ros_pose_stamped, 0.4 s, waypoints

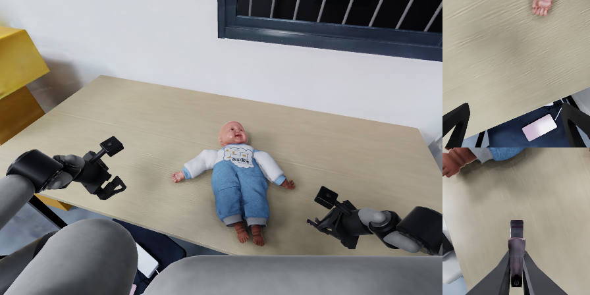R 333 -222 102, 29 40 -87, 80 -59 0, 11. L 448 378 165, 43 -23 -87, -64 -76 -12, 89. Base. Camera 64 60 691, 70 0 -71, 0 -100 0
right_pose: {position: {x: 0.3328, y: -0.2225, z: 0.1023}, orientation: {x: -0.863, y: -0.435, z: -0.229, w: 0.117}}
right_gripper: {position: 0.0109}
left_pose: {position: {x: 0.4481, y: 0.3779, z: 0.1650}, orientation: {x: 0.903, y: -0.348, z: 0.251, w: 0.030}}
left_gripper: {position: 0.0892}
base: {forward: 0.0000, left: 0.0000, turn_left: 0.000}

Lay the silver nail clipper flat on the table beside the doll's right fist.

right_pose: {position: {x: 0.3298, y: -0.1782, z: 0.1020}, orientation: {x: -0.852, y: -0.459, z: -0.209, w: 0.145}}
right_gripper: {position: 0.0078}
base: {forward: 0.0000, left: 0.0000, turn_left: -0.001}
